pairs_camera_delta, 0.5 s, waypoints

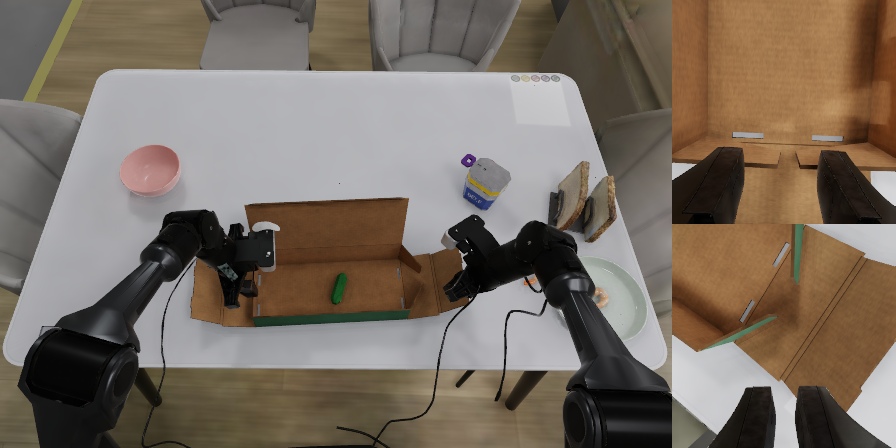R 216 109 836, -34 35 87, 78 -40 47, 9. L -160 103 882, 26 44 86, 4 89 -46, 35. Camera 896, 1 -49 -87

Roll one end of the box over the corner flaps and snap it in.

R: position x=+81 y=-14 z=+28 rotation rx=-5.2 ry=+6.2 rz=+34.2 grip=-9 | L: position x=-2 y=+5 z=+4 rotation rx=-1.5 ry=-0.5 rz=+0.1 grip=-1
